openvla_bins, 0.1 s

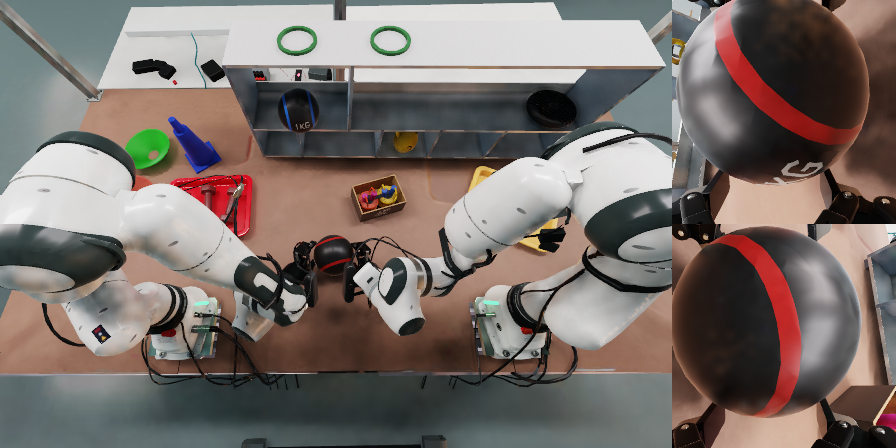R 59 104 898, -34 -39 85, 3 -91 -41, 78. L -74 95 903, 45 -49 75, 2 84 54, 78. Camera 935, -1 -35 -94

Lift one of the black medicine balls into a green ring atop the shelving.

129 127 127 128 128 129 196 127 128 127 128 127 127 197
